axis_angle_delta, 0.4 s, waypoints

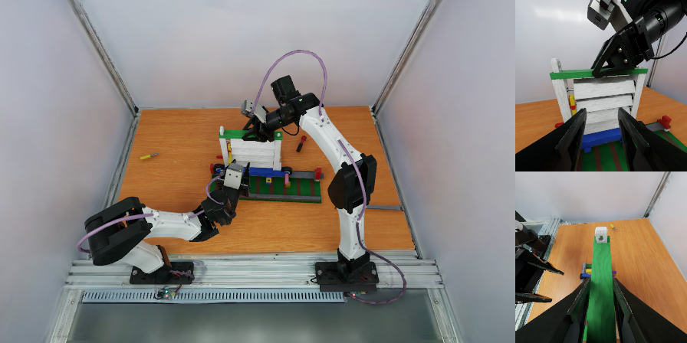R 384 26 267, 1 82 -58, 100 -4 -4, 29. L 287 44 227, 96 -27 4, -27 -96 -2, 43. Camera -173 -9 944, 52 0 -85, 0 -100 0

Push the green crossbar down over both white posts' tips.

right position: -0.4 -0.7 0.6; rotation: -0.30 0.94 -0.15 1.0; gripper: 4.0
left position: 0.0 0.0 0.0; gripper: 4.3
